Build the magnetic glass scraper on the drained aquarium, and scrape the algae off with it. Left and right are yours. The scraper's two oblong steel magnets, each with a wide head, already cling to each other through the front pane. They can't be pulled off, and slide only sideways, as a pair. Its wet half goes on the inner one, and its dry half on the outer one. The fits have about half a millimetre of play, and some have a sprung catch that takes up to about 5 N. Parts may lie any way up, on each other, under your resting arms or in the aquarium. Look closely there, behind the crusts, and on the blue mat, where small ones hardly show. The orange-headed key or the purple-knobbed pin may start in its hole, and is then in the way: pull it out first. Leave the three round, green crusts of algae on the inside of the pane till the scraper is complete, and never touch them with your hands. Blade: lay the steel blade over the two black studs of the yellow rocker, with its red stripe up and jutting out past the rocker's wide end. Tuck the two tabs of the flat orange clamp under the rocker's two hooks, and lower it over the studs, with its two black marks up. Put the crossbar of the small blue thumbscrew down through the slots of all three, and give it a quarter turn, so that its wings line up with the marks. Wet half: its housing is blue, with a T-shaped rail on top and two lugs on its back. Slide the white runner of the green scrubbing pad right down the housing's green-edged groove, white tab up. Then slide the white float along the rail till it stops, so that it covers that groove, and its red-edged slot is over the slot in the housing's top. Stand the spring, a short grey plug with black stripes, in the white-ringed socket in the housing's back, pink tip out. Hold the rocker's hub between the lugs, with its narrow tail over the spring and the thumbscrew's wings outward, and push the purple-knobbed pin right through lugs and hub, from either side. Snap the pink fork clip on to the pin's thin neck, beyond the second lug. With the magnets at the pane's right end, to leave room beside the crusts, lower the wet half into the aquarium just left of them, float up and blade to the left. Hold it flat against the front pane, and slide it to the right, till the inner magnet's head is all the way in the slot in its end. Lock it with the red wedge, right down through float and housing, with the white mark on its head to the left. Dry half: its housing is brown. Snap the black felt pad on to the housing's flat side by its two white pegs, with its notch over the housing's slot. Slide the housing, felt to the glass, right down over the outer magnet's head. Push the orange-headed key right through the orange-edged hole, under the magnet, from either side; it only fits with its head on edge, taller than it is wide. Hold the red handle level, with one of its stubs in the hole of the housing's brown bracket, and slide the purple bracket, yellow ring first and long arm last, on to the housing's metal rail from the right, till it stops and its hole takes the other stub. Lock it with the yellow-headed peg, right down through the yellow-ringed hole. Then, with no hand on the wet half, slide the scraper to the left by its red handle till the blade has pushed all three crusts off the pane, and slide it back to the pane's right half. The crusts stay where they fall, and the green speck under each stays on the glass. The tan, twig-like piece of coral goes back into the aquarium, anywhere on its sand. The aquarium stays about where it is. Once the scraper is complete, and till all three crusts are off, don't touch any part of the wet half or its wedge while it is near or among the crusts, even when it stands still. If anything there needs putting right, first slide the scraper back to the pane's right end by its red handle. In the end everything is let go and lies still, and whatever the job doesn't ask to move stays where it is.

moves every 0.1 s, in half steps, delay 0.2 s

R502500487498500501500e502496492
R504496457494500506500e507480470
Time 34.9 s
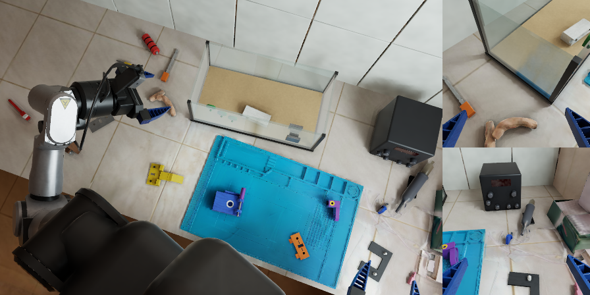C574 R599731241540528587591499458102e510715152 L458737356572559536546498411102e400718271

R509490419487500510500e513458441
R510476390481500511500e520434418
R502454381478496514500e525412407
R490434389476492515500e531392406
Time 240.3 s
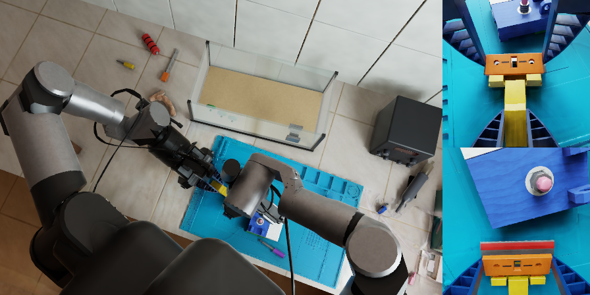C574 R512762287496600502444499417067e563660248 L498764295565562455443500418021e412668323

R502502499510500513490
R502502499510500513490
R501502497508500514490
R499502498508500514490
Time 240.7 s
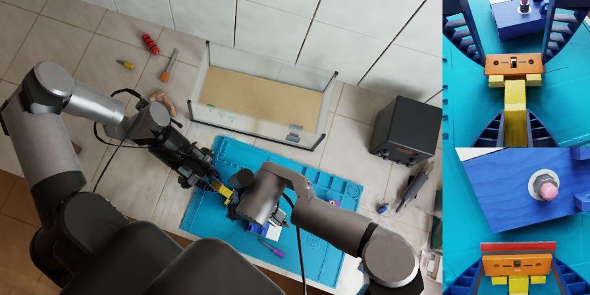C574 R512762287487599509444500417067e569661243 L498764295565562455443500418021e412668323

R501502497508500514490
R501500497505500509490
hold
hold
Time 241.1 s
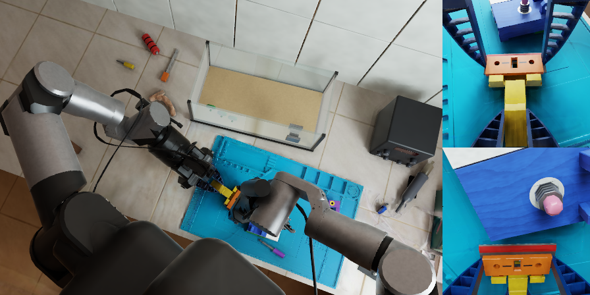C574 R512763287478597514444500417067e574663239 L498764295565562455443500418021e412668323

hold
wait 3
R500500500500500500516
R500502500500500500516
R500502500500500500513
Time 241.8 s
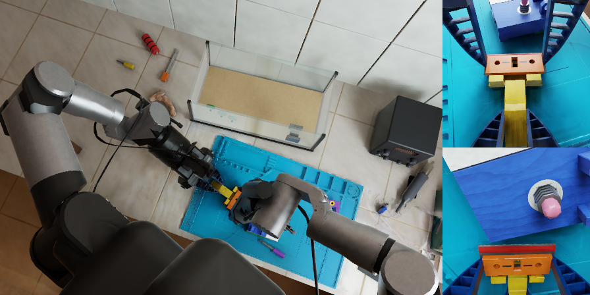C574 R512763287478597514444500417069e574663238 L498764295565562455443500418021e412668323

hold
hold
hold
hold
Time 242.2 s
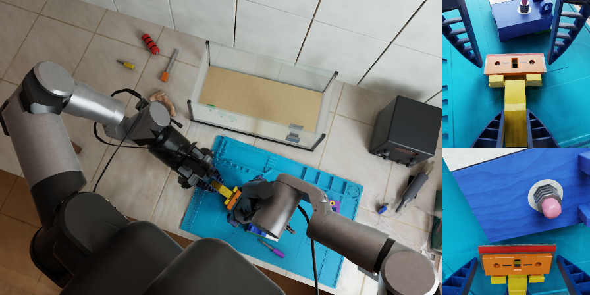C574 R512763287478597514444500417082e575661237 L498764295565562455443500418021e412668323

R507464496
R515430491
R513404499503500501460
R505400501502500499460
R501394506502498499460
R501392506503498501477
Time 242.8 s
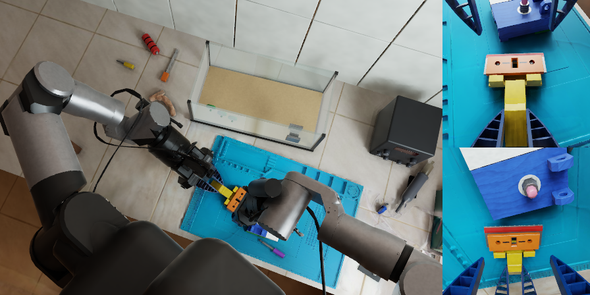C574 R514747285478597513443498418049e577653234 L498764295565562455443500418021e412668323

R502390508504500500489
R501392506
R499390505
R501390506
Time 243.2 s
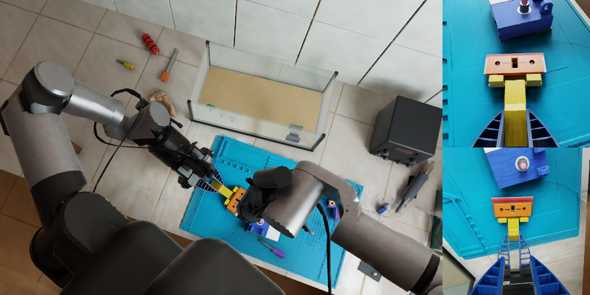C574 R514725285477597513444498417026e578641230 L498764295565562455443500418021e412668323

R502390508
R501392506
R500434507
R500476507
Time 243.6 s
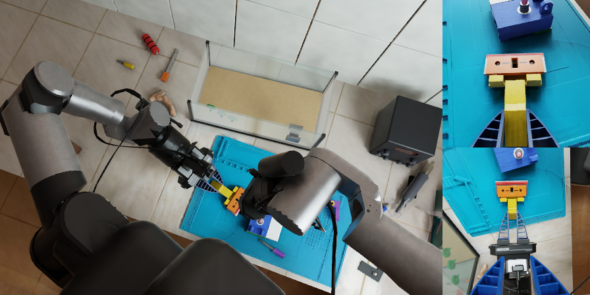C574 R514704285478597513444498417026e577633227 L498764295565562455443500418021e412668323

hold
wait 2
R503500501e500500500
R510506505503498498500e503504501
R520512514504498495500e506510499
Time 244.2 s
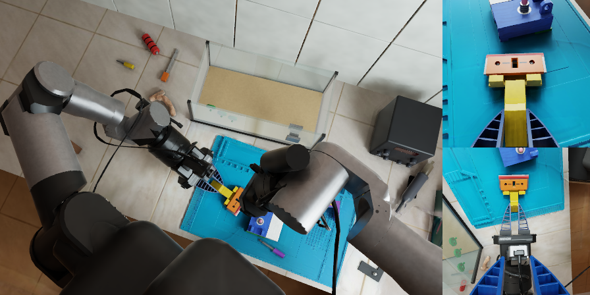C574 R514701285478596514444499417026e576631227 L498764295565562455443500418021e412668323

R529520517506498494500e509516499
R540528523509496492500e512522497
R549534526510496489500e516526495
R557540528509494488500e516530495
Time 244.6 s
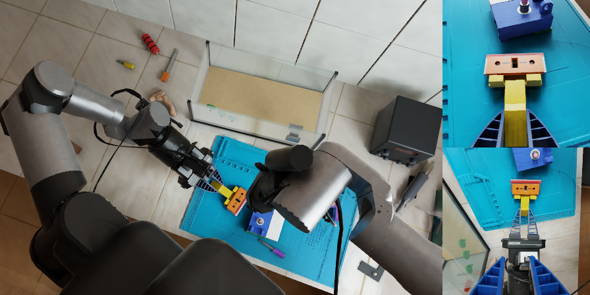C574 R520704290482597519447507416026e578634226 L498764295565562455443500418021e412668323

R567546529511494487500e519536493
R574550530513494483500e522540489
R579554526512492481500e520542487
R583556524511490479500e521544485
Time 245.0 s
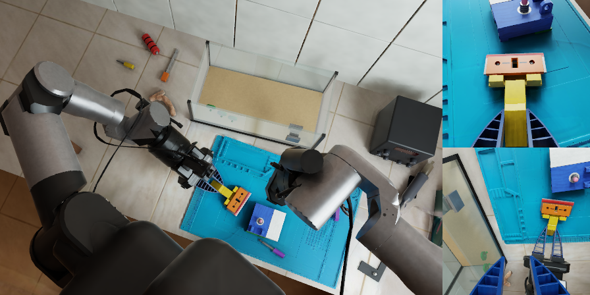C574 R534712297493596528453522415026e581640225 L498764295565562455443500418021e412668323

R590558520510490475500e522548482
R594560515509490473500e520550479
R594562508509488473500e520552476
R595564503507488470500e520552471
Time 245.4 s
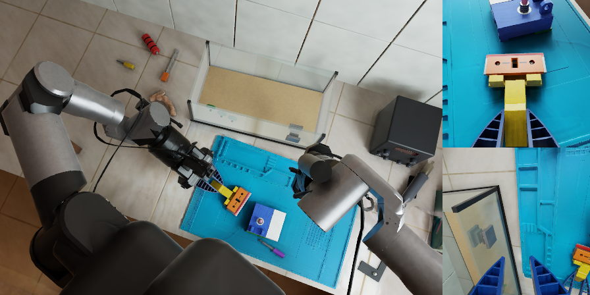C574 R553723303508592537466538414026e585649221 L498764295565562455443500418021e412668323

R596564495505486469500e516552472
R593562490503484467500e515552467
R593560483502486466500e513554464
R584558477500484465500e510552463
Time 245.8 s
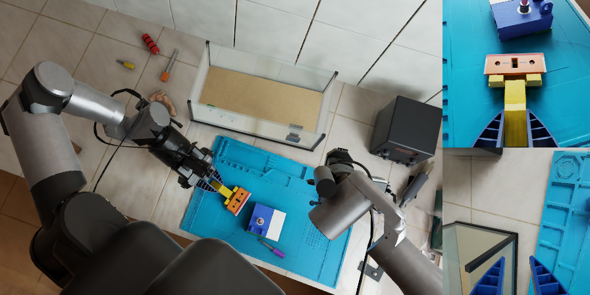C574 R574734305526585545487549414026e589660216 L498764295565562455443500418021e412668323

R578554471499484463500e508550460
R573552467497482464500e505548459
R565550460494482464500e503546456
R561544458494482464500e501542455
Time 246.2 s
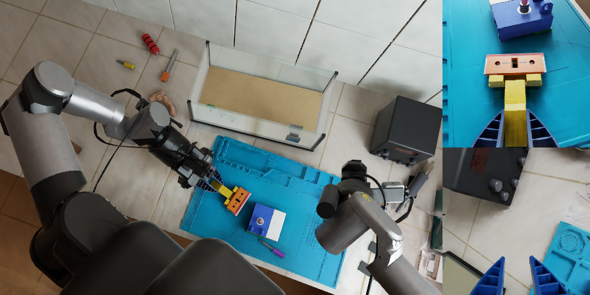C574 R592744301543575551514550415026e590670208 L498764295565562455443500418021e412668323

R548540456491480466500e499540456
R543536455491482466500e497538457
R535532458491482466500e496534458
R527530456490482469500e494530459
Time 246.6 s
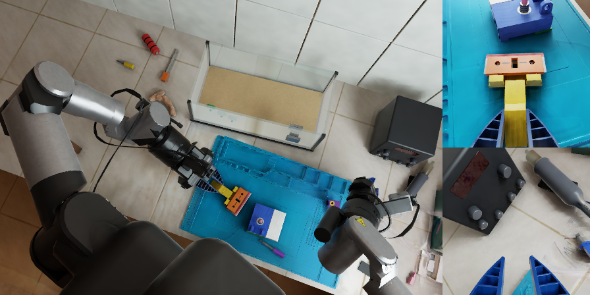C574 R604750294555562555539539417026e590678199 L498764295565562455443500418021e412668323

R519526458489482471500e493528458
R513524459489484471500e492524460
R508518463492484475500e492520465
R503518463491484477500e492516465
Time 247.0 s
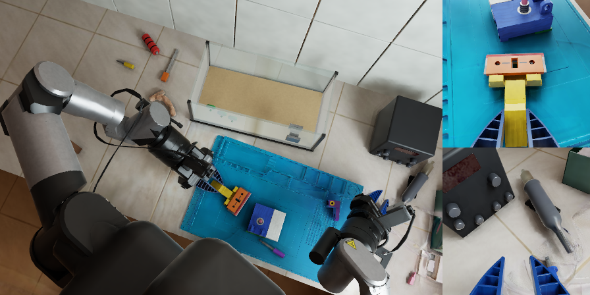C574 R609753287562552559558522421026e589683191 L498764295565562455443500418021e412668323

R503516467490488480500e493514469
R498514471491488482500e492514475
R497508476495490484500e494510478
R495508480495492489500e494508483
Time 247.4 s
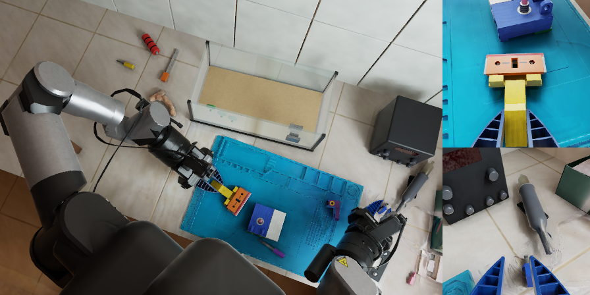C574 R610755281563545563568507427026e588686185 L498764295565562455443500418021e412668323

R496508486495494491500e495506489
R498506492e498504492
R498502497e498502497
hold
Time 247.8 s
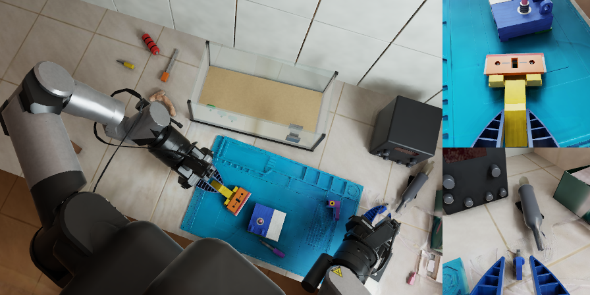C574 R610756278563542565571500430026e587688182 L498764295565562455443500418021e412668323

hold
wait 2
R507514507e497508507
R521540520500502500500e490524522
R524548520e488530526
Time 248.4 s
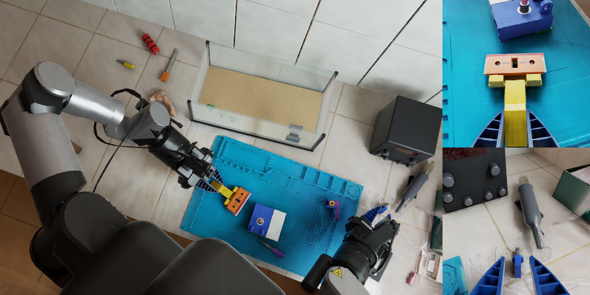C574 R610757279563542565572500430026e587689183 L498764295565562455443500418021e412668323

R512526512e493516516
R502508503
hold
hold
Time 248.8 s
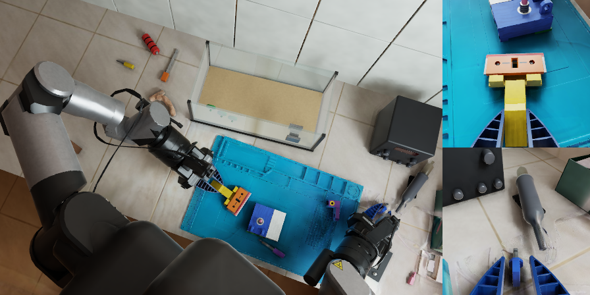C574 R613763281564542564571500429026e585692185 L498764295565562455443500418021e412668323

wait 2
R500500500500500500475
R500500500500500500475
R500500500500500500487
R500500500500500500487
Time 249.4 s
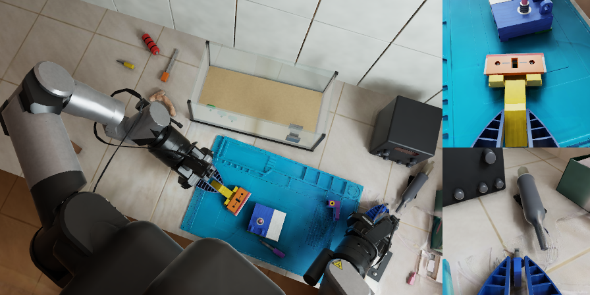C574 R613763281564542564571500429014e586691185 L498764295565562455443500418021e412668323

R500500500500500500487
R500464500
R500428500
R503400505
R502394503
R502390503
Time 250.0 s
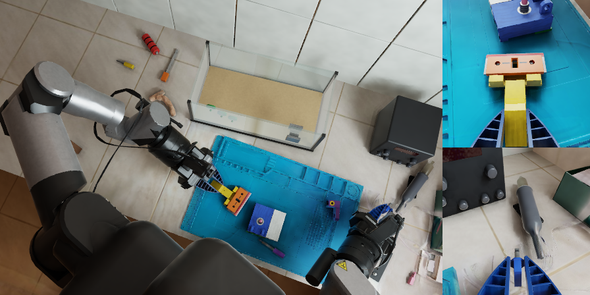C574 R613752281564543563571500429014e588685184 L498764295565562455443500418021e412668323

R500388504
R501386506
R501386506
R502386503
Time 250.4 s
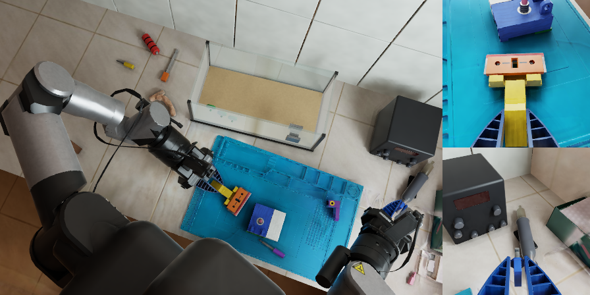C574 R613731281564544563570500429014e592672181 L498764295565562455443500418021e412668323

R500386504
R500384504
R500382504
R503426505
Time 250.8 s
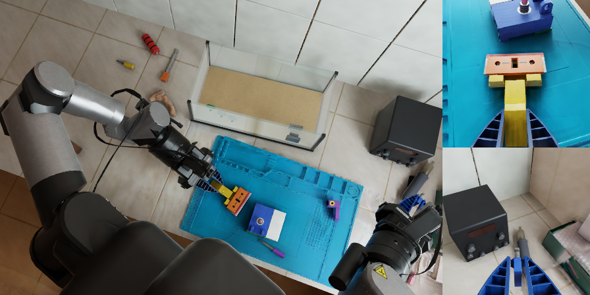C574 R613710281564544563571500429014e593660179 L498764295565562455443500418021e412668323

R503468505
hold
hold
hold
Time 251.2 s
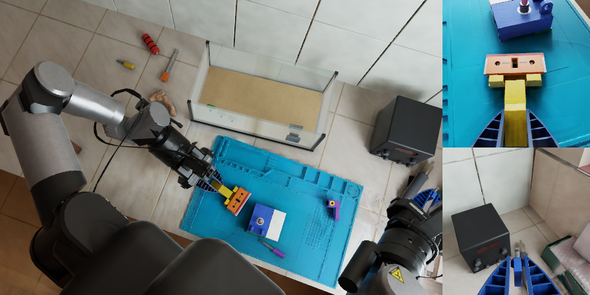C574 R613701281564543564571500429014e593654178 L498764295565562455443500418021e412668323

R497504499501502502490e501502502
R490516506502504511490e502506508
R476536515505504523490e504514518
R464550522508508533490e504520526
R452564525509512541490e506526536
R435574528509514549490e504532545
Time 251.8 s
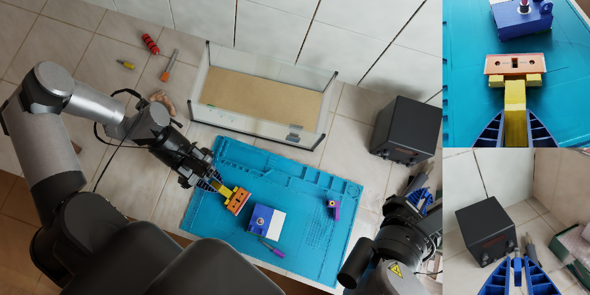C574 R609707284560550563566513426014e593656181 L498764295565562455443500418021e412668323

R421582532508518556490e502534550
R407588531504522561490e501538558
R394586530501524563490e496540563
R380582526499526564490e491540566
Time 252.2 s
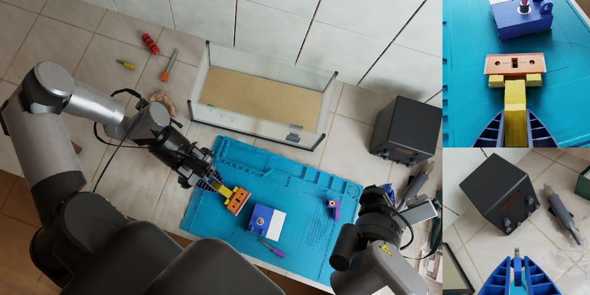C574 R593725289544568558543541420014e593663191 L498764295565562455443500418021e412668323

R370578521496528563490e487538567
R361574515491530562490e482538570
R356566506484530559490e477536570
R355554500482530555490e473534568
